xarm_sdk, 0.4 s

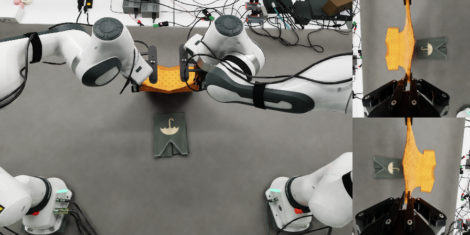R 414 -101 295, 16 11 -98, 98 6 17, 11. L 403 127 294, 17 -7 -98, -98 -6 -17, 12. Camera -49 4 1023, 39 -3 -92, -1 -100 3
right.set_servo_cartesian([414.1, -101.2, 295.3, 170.1, -5.4, 94.4])
right.set_gripper_position(108)
left.set_servo_cartesian([402.9, 126.9, 294.1, -170.2, -4.8, -87.3])
left.set_gripper_position(110)

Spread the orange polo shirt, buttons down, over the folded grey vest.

right.set_servo_cartesian([417.6, -103.3, 295.5, 169.7, -5.1, 94.3])
right.set_gripper_position(2)
left.set_servo_cartesian([405.5, 126.6, 293.3, -170.2, -4.7, -87.3])
left.set_gripper_position(3)
